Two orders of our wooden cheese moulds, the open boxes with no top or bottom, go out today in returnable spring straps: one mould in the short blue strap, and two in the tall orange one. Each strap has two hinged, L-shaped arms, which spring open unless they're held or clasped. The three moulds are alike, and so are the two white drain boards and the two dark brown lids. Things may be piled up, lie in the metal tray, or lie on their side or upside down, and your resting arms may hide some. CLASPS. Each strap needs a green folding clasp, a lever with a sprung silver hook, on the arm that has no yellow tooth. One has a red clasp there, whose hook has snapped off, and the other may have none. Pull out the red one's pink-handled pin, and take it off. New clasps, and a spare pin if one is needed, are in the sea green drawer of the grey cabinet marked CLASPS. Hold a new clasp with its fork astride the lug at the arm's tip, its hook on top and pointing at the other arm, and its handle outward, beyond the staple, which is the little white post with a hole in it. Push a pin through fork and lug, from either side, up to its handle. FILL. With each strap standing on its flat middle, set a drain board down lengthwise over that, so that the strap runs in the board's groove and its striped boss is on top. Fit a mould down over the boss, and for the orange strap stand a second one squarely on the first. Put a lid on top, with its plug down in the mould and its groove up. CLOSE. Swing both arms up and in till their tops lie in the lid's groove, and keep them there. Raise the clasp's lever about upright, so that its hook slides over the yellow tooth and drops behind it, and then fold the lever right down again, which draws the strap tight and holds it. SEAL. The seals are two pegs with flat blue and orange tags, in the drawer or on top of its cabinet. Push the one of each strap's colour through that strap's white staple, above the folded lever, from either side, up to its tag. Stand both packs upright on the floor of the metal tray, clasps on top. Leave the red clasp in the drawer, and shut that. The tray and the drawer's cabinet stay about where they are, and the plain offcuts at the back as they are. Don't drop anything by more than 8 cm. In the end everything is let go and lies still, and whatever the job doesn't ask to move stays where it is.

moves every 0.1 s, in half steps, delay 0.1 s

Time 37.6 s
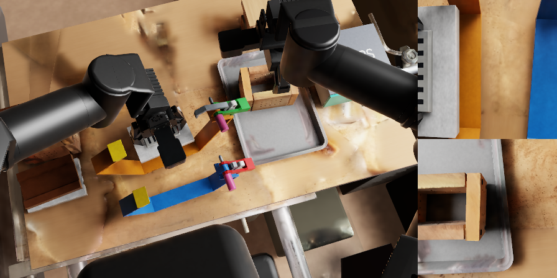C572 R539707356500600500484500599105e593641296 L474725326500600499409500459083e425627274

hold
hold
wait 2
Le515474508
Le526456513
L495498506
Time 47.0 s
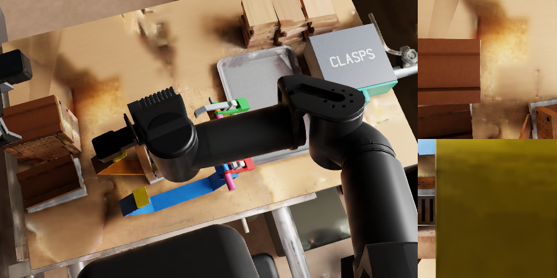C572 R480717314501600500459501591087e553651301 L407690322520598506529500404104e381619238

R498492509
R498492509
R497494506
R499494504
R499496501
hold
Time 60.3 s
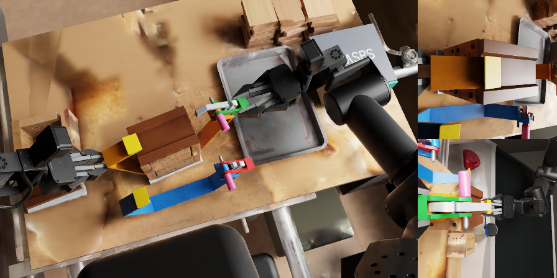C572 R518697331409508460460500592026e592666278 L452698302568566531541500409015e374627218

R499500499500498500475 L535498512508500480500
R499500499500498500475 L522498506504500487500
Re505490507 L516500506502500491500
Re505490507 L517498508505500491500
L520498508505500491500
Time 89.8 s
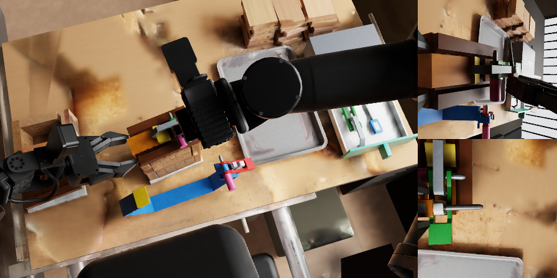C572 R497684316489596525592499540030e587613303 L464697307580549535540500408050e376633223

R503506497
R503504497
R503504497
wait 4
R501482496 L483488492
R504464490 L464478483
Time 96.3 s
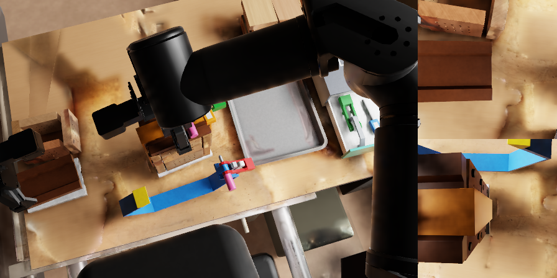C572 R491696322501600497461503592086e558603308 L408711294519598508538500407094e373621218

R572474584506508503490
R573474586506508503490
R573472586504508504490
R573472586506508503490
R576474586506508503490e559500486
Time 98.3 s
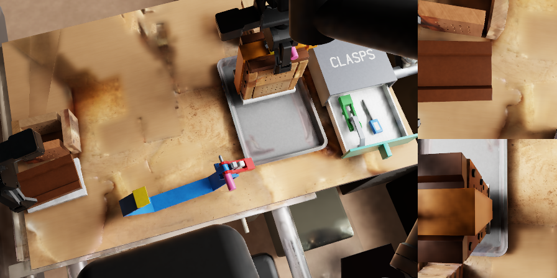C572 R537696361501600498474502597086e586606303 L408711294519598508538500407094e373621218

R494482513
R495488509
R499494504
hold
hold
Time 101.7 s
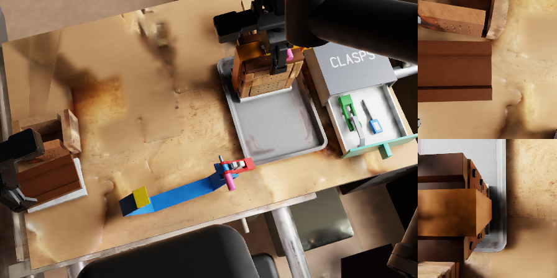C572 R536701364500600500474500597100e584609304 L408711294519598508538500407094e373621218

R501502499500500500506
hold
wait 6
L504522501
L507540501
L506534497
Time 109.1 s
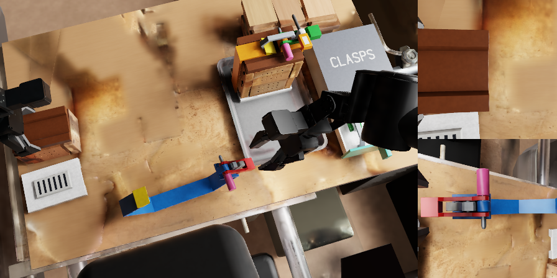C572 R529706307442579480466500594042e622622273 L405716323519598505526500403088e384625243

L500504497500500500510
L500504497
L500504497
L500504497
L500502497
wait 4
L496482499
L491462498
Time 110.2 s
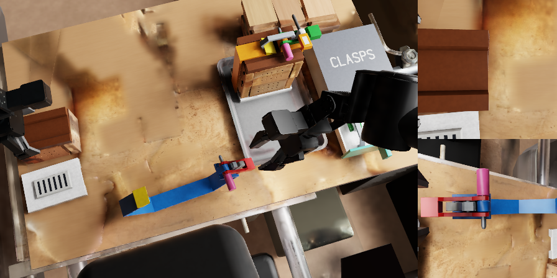C572 R529706307442579480466500594042e622622273 L405715322519598505526500403094e384624243

L491452498500504500500
L493454496501508501500
L499472489503522503500
L503490481504534504500
L507504471503544506500
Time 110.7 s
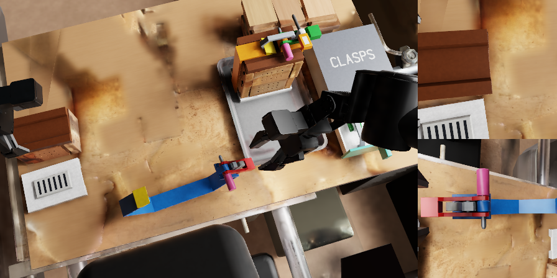C572 R529706307442579480466500594042e622622273 L404708320519598504511502401094e382621239

L510508466502550507500
L512510465503554508500
L512510465505554507500
L512508465503554506505
L510508468502552507505
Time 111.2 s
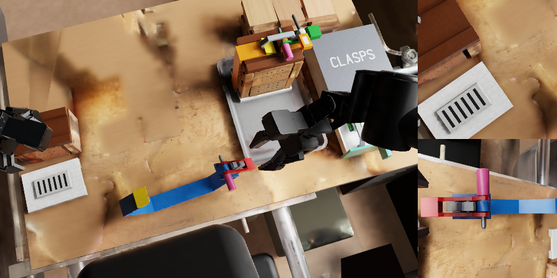C572 R529706307442579480466500594042e622622273 L408710310512599499458504409097e380620237

L511510470503552508505
L513510468505554507500
L514508467505554507500
L511508470505554507500
L514508470505554507500
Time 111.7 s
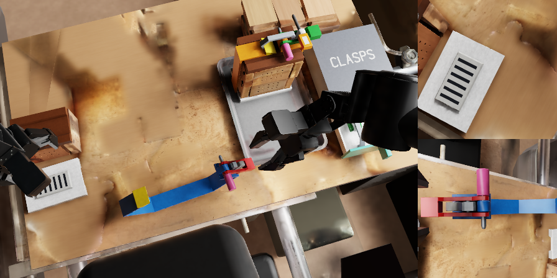C572 R529706307442579480466500594042e622622273 L411713302506600499423503437100e380619237

L514508470503552508500
L513512474503544506500
L510516480502536504500
L505522488500520503500
L507528495500510500500
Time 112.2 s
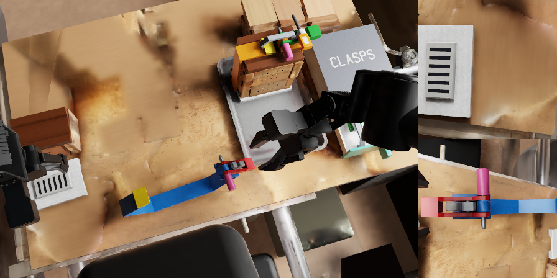C572 R529706307442579480466500594042e622622273 L413717296501600500405501467100e380618238

L501520499
L499508499
hold
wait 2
L499520501
L499536501
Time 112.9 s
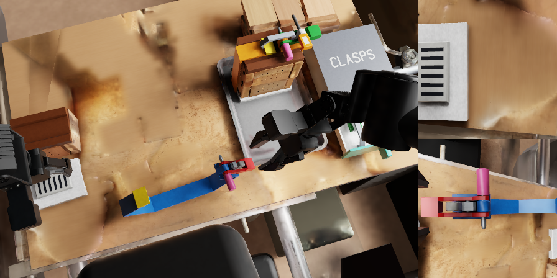C572 R529706307442579480466500594042e622622273 L413720297501600500405501469100e381620239

L498540496499500501500
L498530496
L499524499
L499520501
L500518500
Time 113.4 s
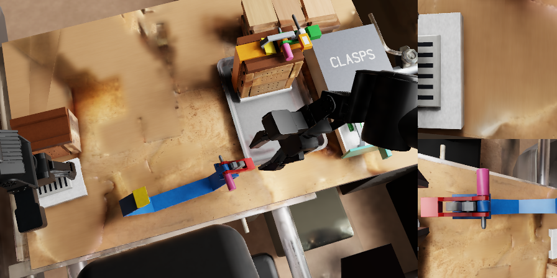C572 R529706307442579480466500594042e622622273 L413728296501600500405500469100e383623241

L500516500
L500516500
L499516499
L499514499
L500510500
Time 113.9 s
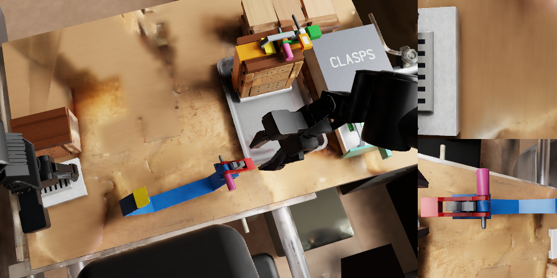C572 R529706307442579480466500594042e622622273 L413731296501600500405500469100e383624242

L499504501500500503460
L499502501500500503460
L500500500500500500460
L498500496500500500460
L497498497500500500460
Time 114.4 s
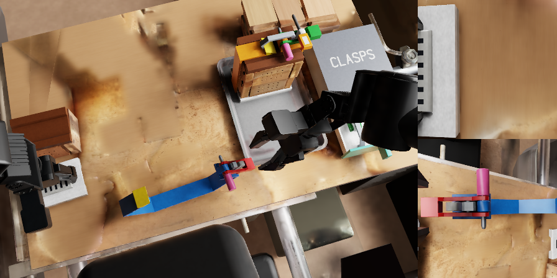C572 R529706307442579480466500594042e622622273 L413732296500600500405500469083e383624242

L497496500500500500460
hold
hold
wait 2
L500482500
L500466500
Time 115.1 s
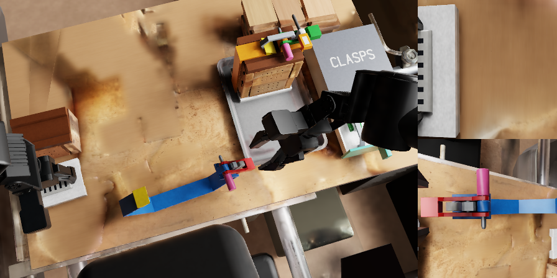C572 R529706307442579480466500594042e622622273 L413730296500600500405500469083e383623242

L511458502
L523456507
L554458514
L579460520
L610460524500500500490
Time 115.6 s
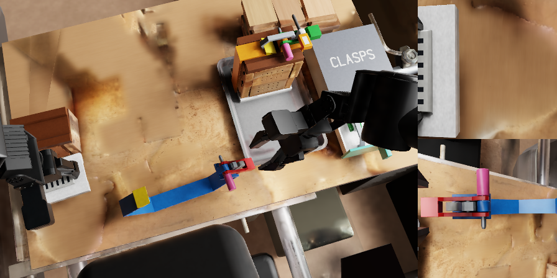C572 R529706307442579480466500594042e622622273 L425719298500600499405499467083e386619245

L623456528
L632456530
L630458532
L629462533501502499490
L629462536
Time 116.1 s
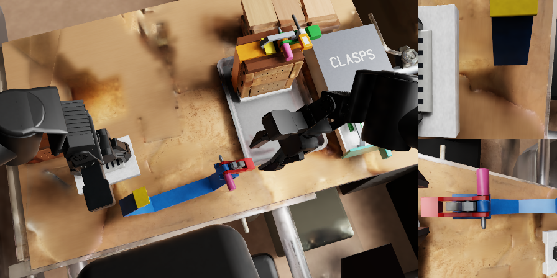C572 R529706307442579480466500594042e622622273 L453710305500600499406500467083e396617257

L625462535501500501490
L623462534
L600470526
L578478522501500499490e551512527
L542500511e528522514
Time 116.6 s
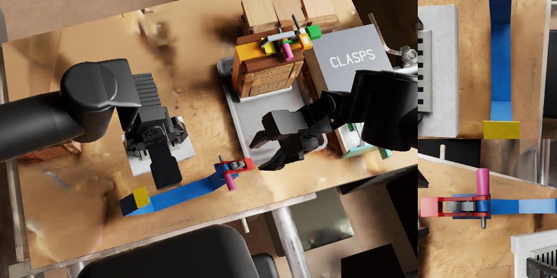C572 R529706307442579480466500594042e622622273 L479702313499600500406499466083e412617269

L521518503
L506518500
L503506500
hold
hold
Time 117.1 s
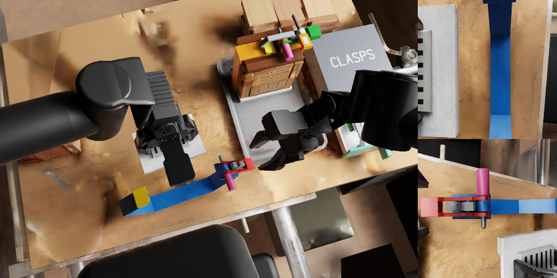C572 R529706307442579480466500594042e622622273 L482704313500600499406500466083e415620271

L508520483
L512538465
L515550448
L513548450
L515548451
L513548453
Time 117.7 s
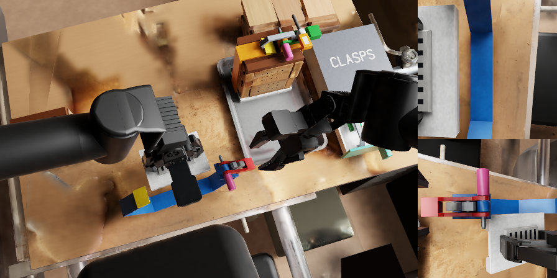C572 R529706307442579480466500594042e622622273 L485714304500600500406500466083e415625270

L515548451e498544493
L515544454e498546493
L511530464
L509524473
L506526476
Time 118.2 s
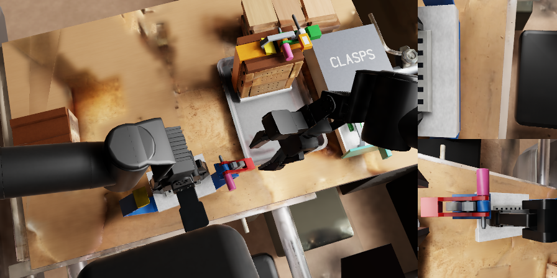C572 R529706307442579480466500594042e622622273 L487723296500600500406500466083e415632269

L507526474
L506520478
L505512488e498522493
L501512493e494522492
L498512493
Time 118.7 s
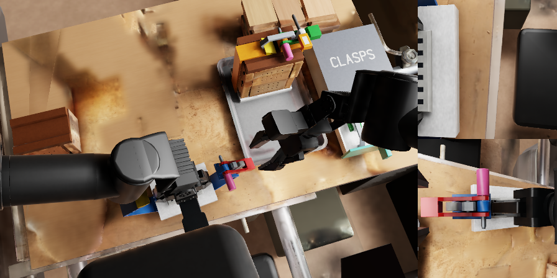C572 R529706307442579480466500594042e622622273 L489728292500600500406500466083e415636268

L496514496
L494514497
L494514497
L494514497
L497508497500500500514
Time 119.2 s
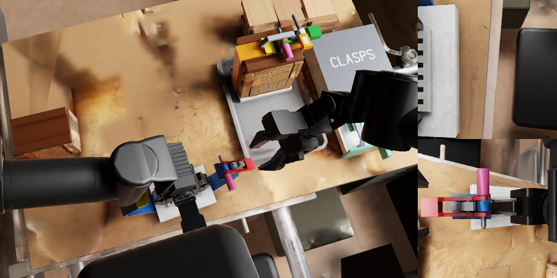C572 R529706307442579480466500594042e622622273 L487731291500600500406500466083e414638267

L499504499500500500510e495512493
L500500500500500500509e497510494
hold
hold
hold
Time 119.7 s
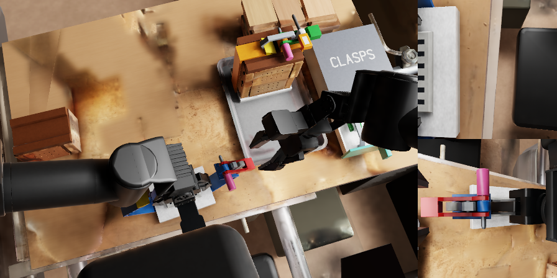C572 R529706307442579480466500594042e622622273 L487731291500600500406500466092e414639267

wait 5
L503488500
L507476501
L510454504501502499476
L510440507501500499476
L508440510501500499464
L505448510503498500478
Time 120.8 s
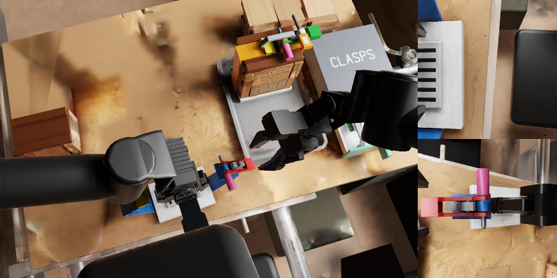C572 R529706307442579480466500594042e622622273 L489721291500600499406500466064e412635267

L494458527500488497494
L488462543497480494500
L469460567495466493508
L463456577495458490505
L440464569495454490500
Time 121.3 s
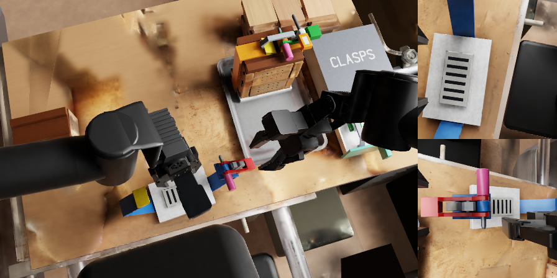C572 R529706307442579480466500594042e622622273 L483710304507600495418503443060e406632263

L423476552495456490500
L394488536495450487511
L377496529495446485511
L364498525495444485518
L364498525495444485512
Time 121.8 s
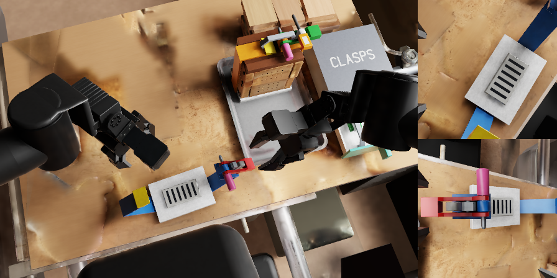C572 R529706307442579480466500594042e622622273 L459707312520598496447507415074e393631253

L363498526492444485518
L363500526492444485513
L361498528495444485512
L361498525495444485505
L369500522494446486507
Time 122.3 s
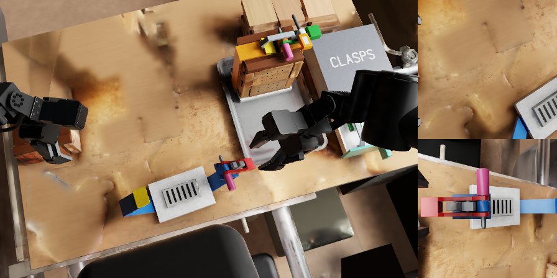C572 R529706307442579480466500594042e622622273 L425706318535594503495505400095e382632238

L376502520494450486506
L407506516495462490509
L433510512497472494506
L475520510498486496500
L496528507499494499500
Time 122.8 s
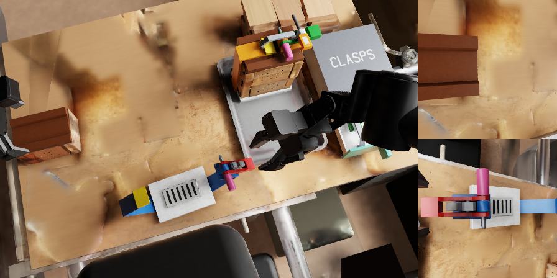C572 R529706307442579480466500594042e622622273 L404708322541591511526500403105e380632234

L510520504
L507508501
hold
hold
L509522502
L517538505
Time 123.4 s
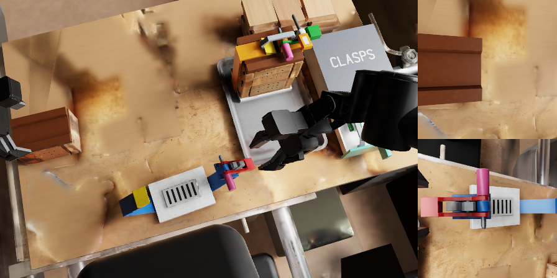C572 R529706307442579480466500594042e622622273 L406712323541591511526500404105e381635235

L520542502
L514530502
L510524501
L509520502
L507520501
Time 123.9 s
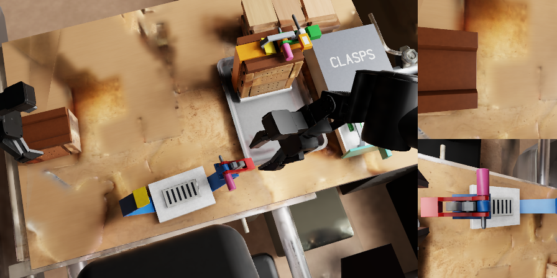C572 R529706307442579480466500594042e622622273 L409718323541590511526500404105e383637237

L507516501
L507516501
L506514503
L506514503
L504512501
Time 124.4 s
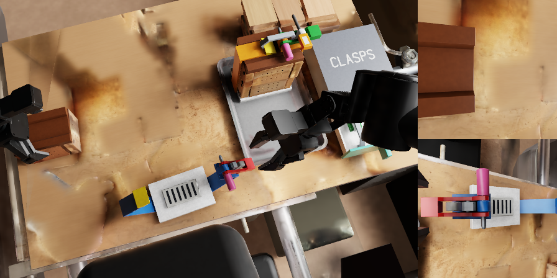C572 R529706307442579480466500594042e622622273 L411722324541590511526500404105e384639238

L503508500501502501460
L500504500501500501460
L500502500500500500460
L500506494499500501460
L501504496499500501460
